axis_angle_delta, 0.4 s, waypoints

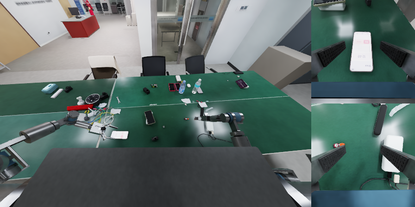R 470 -449 80, 43 -6 -90, -15 -99 0, 92. L 342 372 55, -1 -71 -70, -100 1 0, 91. Base. Camera 56 -2 882, 62 0 -79, -1 -100 0

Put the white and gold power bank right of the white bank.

right position: -1.7 -12.8 -0.4; rotation: 0.05 0.48 -0.88 7.6; gripper: 9.3
left position: 0.0 0.0 0.0; rotation: 0.73 0.63 -0.25 0.1; gripper: 9.2
base: 0.0 0.0 0.0
